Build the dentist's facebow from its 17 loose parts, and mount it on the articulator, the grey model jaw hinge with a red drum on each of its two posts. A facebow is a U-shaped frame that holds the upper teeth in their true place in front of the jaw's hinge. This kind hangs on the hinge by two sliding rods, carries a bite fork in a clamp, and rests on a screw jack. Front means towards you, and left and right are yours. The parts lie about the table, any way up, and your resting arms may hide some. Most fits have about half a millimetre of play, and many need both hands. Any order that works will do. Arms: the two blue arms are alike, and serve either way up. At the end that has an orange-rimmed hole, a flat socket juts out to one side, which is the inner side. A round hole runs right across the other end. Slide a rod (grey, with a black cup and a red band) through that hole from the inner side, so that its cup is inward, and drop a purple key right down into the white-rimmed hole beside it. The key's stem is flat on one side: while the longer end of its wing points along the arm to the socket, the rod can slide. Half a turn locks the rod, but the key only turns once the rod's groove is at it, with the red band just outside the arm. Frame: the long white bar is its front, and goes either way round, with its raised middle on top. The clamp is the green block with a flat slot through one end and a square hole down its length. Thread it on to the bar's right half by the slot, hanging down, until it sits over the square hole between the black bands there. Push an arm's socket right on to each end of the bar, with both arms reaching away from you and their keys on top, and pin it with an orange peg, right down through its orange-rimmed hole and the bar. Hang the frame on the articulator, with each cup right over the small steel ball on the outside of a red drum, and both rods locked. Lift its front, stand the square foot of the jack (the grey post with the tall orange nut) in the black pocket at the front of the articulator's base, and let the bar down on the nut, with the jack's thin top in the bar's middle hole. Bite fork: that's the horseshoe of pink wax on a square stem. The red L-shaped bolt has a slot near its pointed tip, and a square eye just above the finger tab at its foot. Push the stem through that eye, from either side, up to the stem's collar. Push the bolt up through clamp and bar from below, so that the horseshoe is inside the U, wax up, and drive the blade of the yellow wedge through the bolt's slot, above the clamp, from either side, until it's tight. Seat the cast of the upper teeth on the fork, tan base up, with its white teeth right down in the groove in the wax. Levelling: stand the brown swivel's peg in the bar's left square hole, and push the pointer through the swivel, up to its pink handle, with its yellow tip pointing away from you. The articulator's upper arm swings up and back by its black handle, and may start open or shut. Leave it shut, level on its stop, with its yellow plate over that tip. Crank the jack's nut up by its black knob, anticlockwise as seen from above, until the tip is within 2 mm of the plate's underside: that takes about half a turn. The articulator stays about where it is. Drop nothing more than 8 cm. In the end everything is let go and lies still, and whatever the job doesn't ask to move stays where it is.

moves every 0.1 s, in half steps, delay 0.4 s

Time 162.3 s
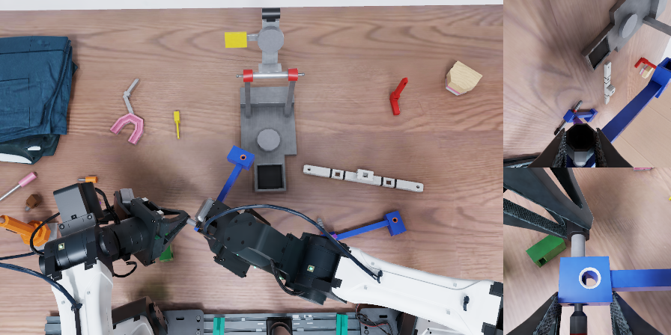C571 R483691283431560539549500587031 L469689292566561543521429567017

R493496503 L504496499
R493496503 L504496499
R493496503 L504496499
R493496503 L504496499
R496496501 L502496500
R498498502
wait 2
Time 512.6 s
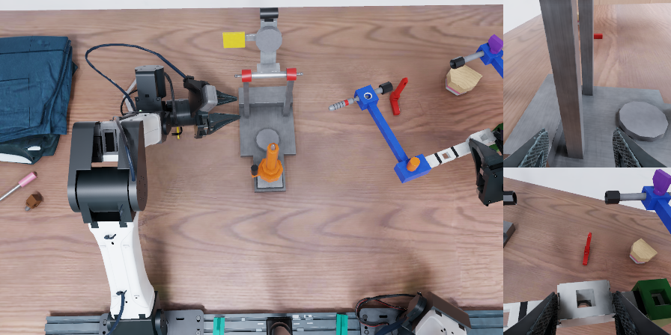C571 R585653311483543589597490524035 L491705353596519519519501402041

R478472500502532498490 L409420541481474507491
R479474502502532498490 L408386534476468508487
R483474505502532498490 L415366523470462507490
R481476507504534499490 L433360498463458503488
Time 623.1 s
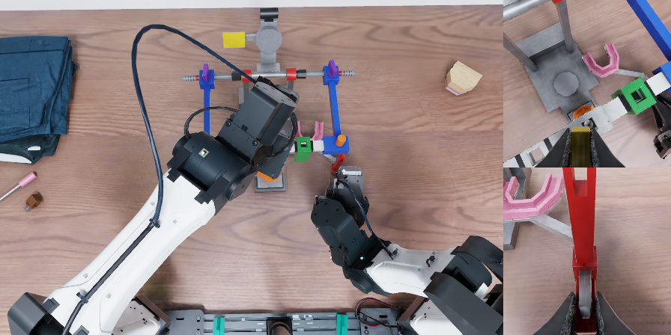C571 R541716315501544590600502498012 L509664320530580552589497454012

R507488507507506497490 L495484505506502499490
R509488506506506499490 L495486503
R509486508508508499490 L496486499
R509486508508508499490 L496486499
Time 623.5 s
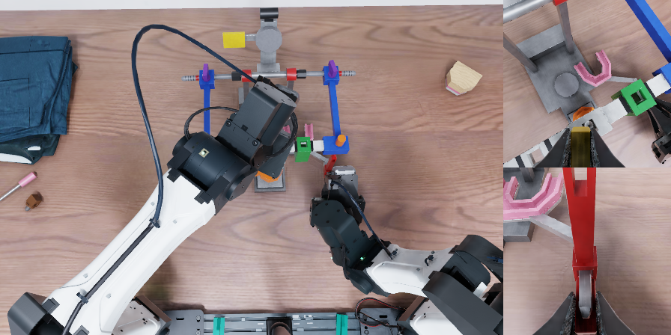C571 R539717315496545589600501504012 L509664320530580552589497454012

R511484508508508499490 L496486499
R511482508508508499490 L496486499
R511482508508508499490 L496486499
R511482508508508499490 L498486500
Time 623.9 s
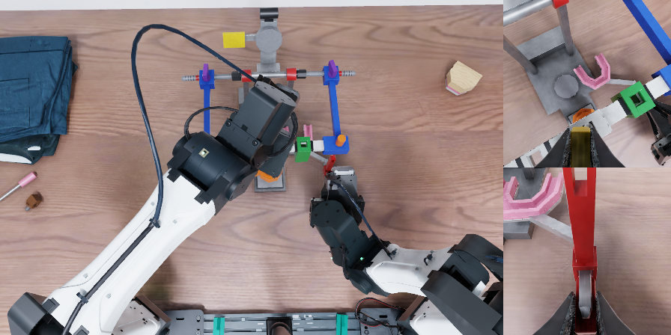C571 R539717314496546589600500504012 L509663320530580553589497454012

R511482508508508499490 L498488500
R510482510508508499490 L498494500
R509482508508508499490
R509484508508506501490
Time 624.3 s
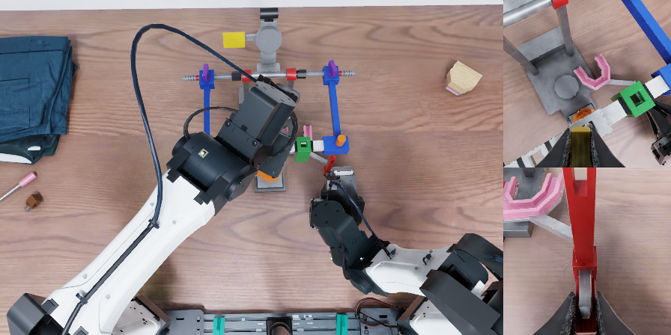C571 R539717314496546589600500504012 L509663320530579553588497453012

R507484507508506501490
R506474509509508504490
R510464512513510504490
R508466512513510504490
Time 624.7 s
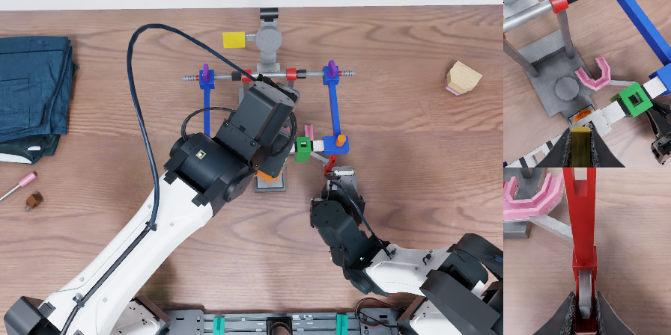C571 R539717314497545589600500503012 L509662320531579554588498453012

R508472512511508504490
R505490505506504501490
R502502502500502500490
R504504501
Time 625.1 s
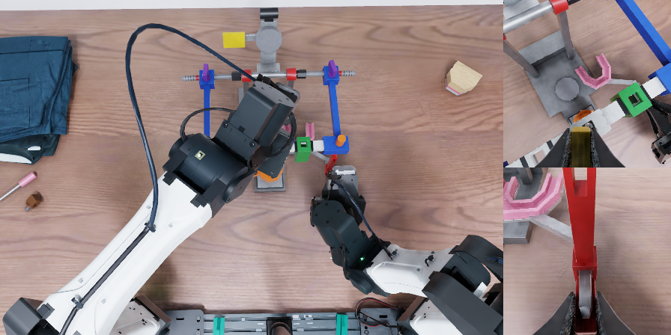C571 R540715315498543590600500502012 L509661320531578554588498453012

hold
hold
hold
hold
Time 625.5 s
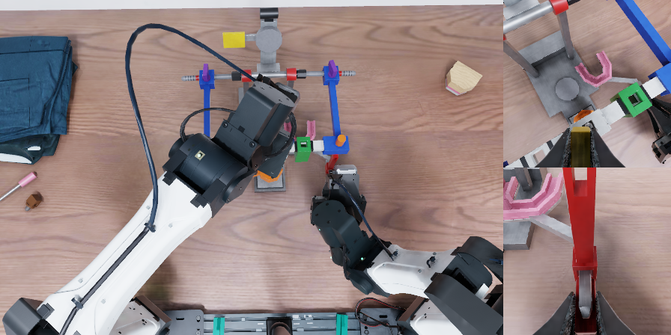C571 R540715315498543590600500502012 L509661320531578554588498453012

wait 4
R489496502502504502490 L498534500493500505490
R475496504501508504490 L498564498486500510490
R461496501501506506490 L496570497484500511490
R455494500501506508490 L500562500486500510490
R460494499501506506490 L504552503489500506490
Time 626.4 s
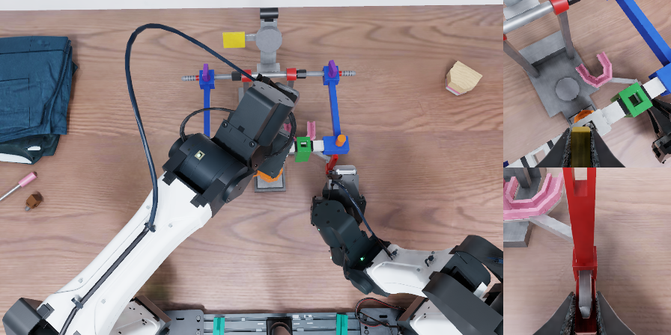C571 R540716315499543590600500501012 L509662320531578554588498453012

R459494501503506507490 L504548503491500506490
R459492501505506505490 L504544501491500506490
R460494499504506503490 L502540500491500506490
R468494496504506503490 L502534500491500506490
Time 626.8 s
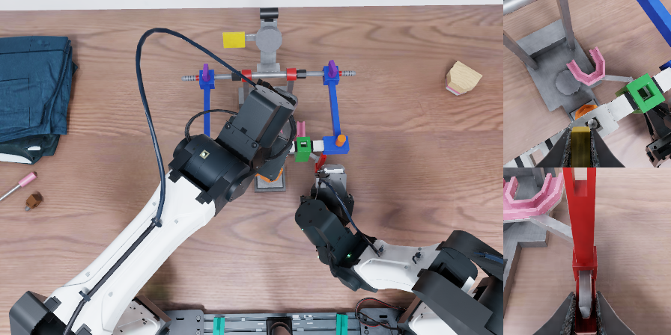C571 R532716315499544590600501501012 L509667320529581552588498453012

R476492496504506503490 L502532500491500504490
R489494496504506503490 L502532500491500504490
R492494497504504503490 L502530500491500504490
R496496497 L502530498491502504490
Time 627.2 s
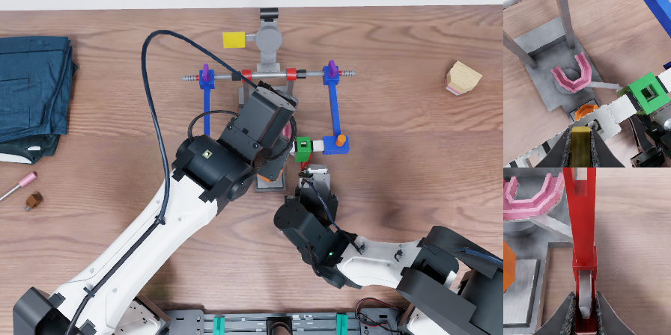C571 R525715315498544590600502501012 L509668320528581551588498453012

L502530498493502505490
R496500497500500498490 L506504503498502500490
R494502497498498498490 L507478505505500497490
R494502497 L507480505
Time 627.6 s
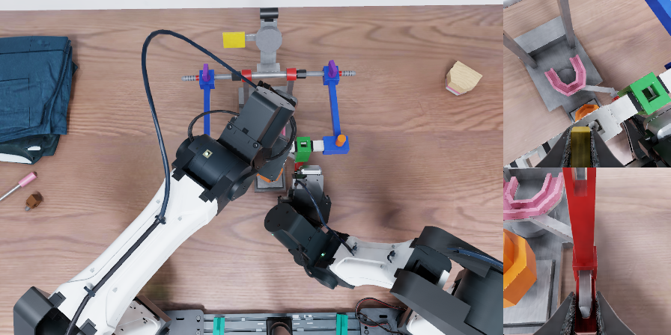C571 R523715315499543590600503500012 L509669321528581551589498454012

R494500497 L507480505
R494500497 L508482503
R494500497 L508482503
R494500497 L508482503
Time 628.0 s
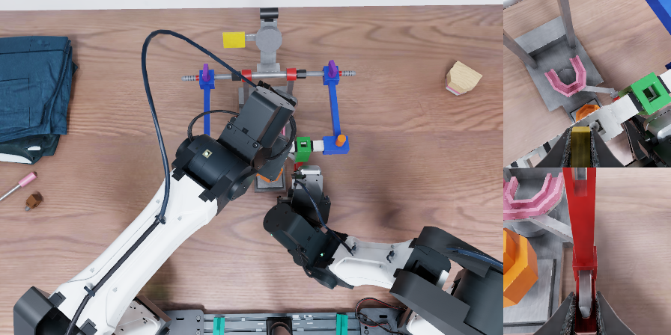C571 R523715315499544590600503500012 L509668321528581551588499453012

R494500497 L508482503
R496500497 L506488501
L504496499
hold
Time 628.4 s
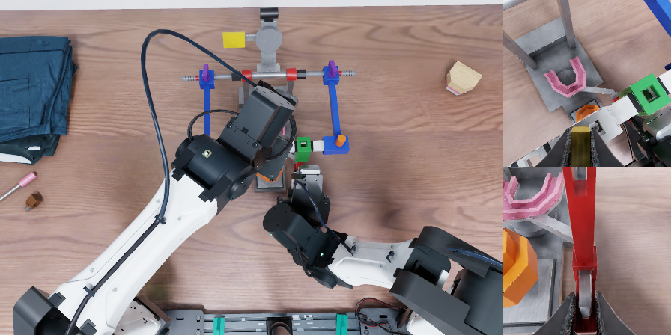C571 R522715315499544590600503500012 L509668321529581552588499453012

hold
R496488497502498502490 L499520494496500501490
R496476497 L496538489491502503490
R496472499 L496542489491502503490
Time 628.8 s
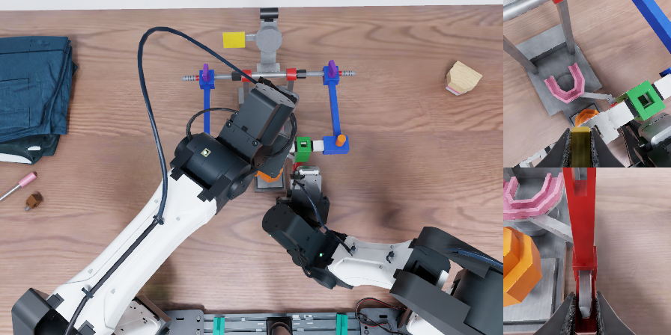C571 R522715315499544590600502500012 L509666321529580553588498453012

R493468503505500507490 L496546487491502503490
R491464504504500509490 L498550489489500504490
R496466501503500507490 L497558491486500508490
R496464501503500507490 L497556491486500508490
R495462503505500507490 L498556489486500508490
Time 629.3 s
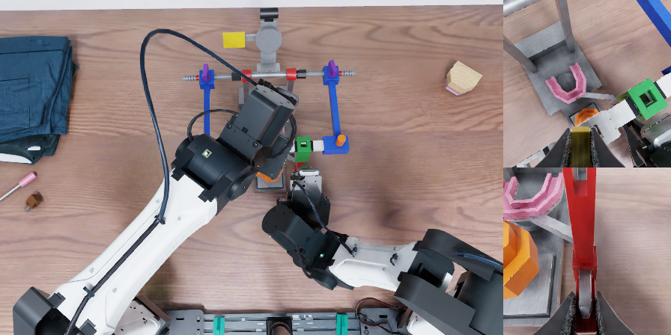C571 R522714314499545590600501501012 L509668321529580552588498453012

R495462503505500507490 L498556489486500508490
R495464503505500507490 L496556489486500510490
R495468503505500507490 L496556491486500510490
R495474503505500507490 L496556491486500508490
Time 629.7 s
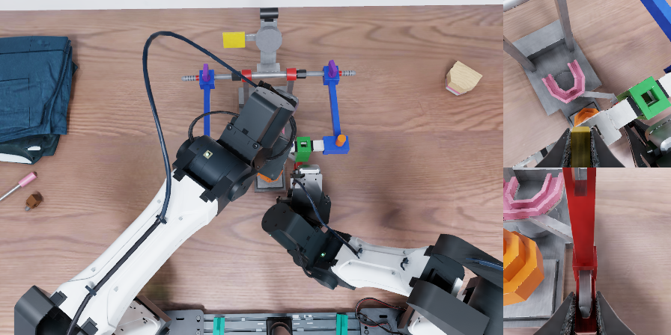C571 R522712314499545589600501501012 L509669321529580552588498453012

R498490502502500502490 L499530494491500504490
R500500502500500500490 L503506496498502500490
L503506496
L503508496
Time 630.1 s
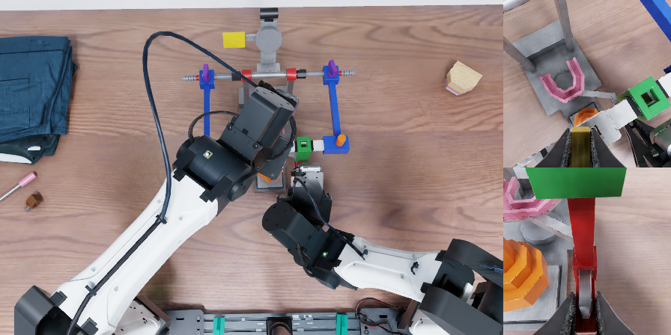C571 R522709314499544590600501501012 L509669321529580552588498453012

L503506496
L503506496
L503508496
L503508496
L503508496
L503508496
L503506496
L500508498
L500508498
L501506496
L503508496
R500502500 L502518498493500503490
L502530498489500504490
R500484500500500502490 L502530498491500504490
R500466500501500504490 L502528498491500504490
R498458500503500507490 L502528498491500504490
R498450502505500507490 L502528498491500504490
R500456502503500507490 L502528498491500504490
